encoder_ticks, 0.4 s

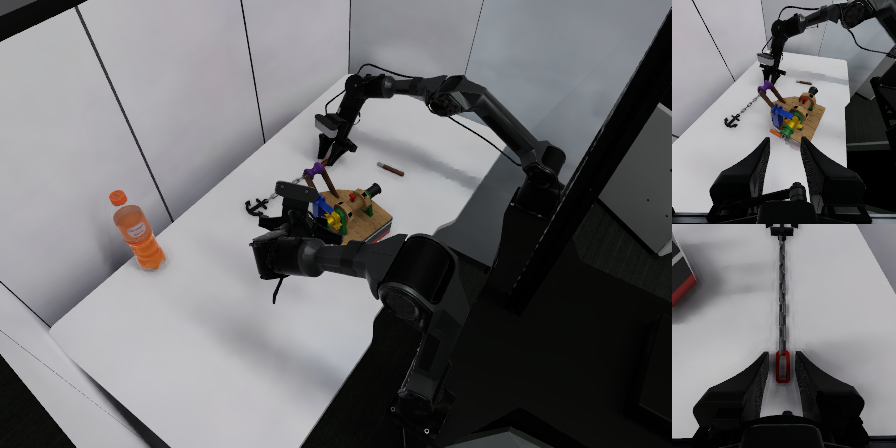R joints 4 152 -128 35 65 -87, 540 -161 20, 13 55 -82, 97 -22 0, 31. L joints 6 91 -58 -64 63 111, 341 165 210, 26 -77 -58, -95 -32 -1, 39. Camera -38 620 937, 36 -51 -78, -82 -57 0
2088,3775,592,2443,2784,1053,31,2111,3086,1391,1325,2763,3309,39

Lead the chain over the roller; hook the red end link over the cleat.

2086,3774,605,2448,2770,1046,30,2111,3086,1391,1325,2763,3309,40
